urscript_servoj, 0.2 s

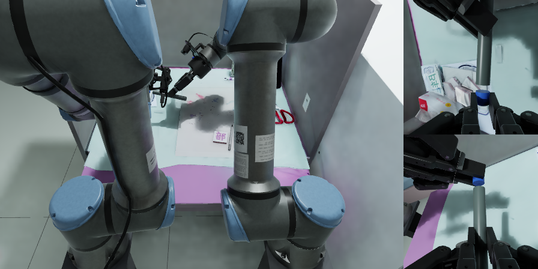R joints 93 -57 89 -81 -41 -100, 508 96 128, -47 73 -51, 82 15 -55, 15. L joints -82 -90 -143 2 87 102, 499 182 150, 63 3 -77, -77 12 -63, 15. Camera -335 6 756, 71 -2 -70, -1 -100 1
servoj([1.6176, -0.9981, 1.5493, -1.4097, -0.7218, -1.7493]) # right
rq_move(210) # right
servoj([-1.4386, -1.5682, -2.4891, 0.0332, 1.5101, 1.7811]) # left
rq_move(211) # left

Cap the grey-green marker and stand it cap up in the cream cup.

servoj([1.6236, -0.9963, 1.5448, -1.4135, -0.7176, -1.7425]) # right
rq_move(255) # right
servoj([-1.4488, -1.5763, -2.4883, 0.0398, 1.5173, 1.7747]) # left
rq_move(255) # left
